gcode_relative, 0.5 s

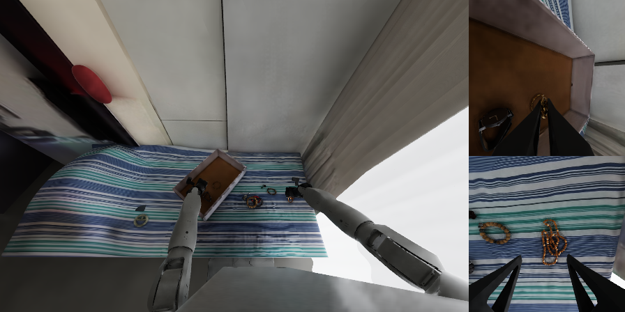R 535 -360 68, 26 4 -96, -6 -100 -5, 75. L 604 276 107, 71 -11 -70, 59 -44 67, 10. Base. Camera 159 58 1041, 59 0 -81, 0 -100 0

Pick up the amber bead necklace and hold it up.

T1 G91 G1 X5.0 Y-11.5 Z-5.9 A-1.9 B0.4 C1.7 S75.3
T2 G91 G1 X7.1 Y20.5 Z-17.3 A0.1 B2.5 C3.0 S4.9
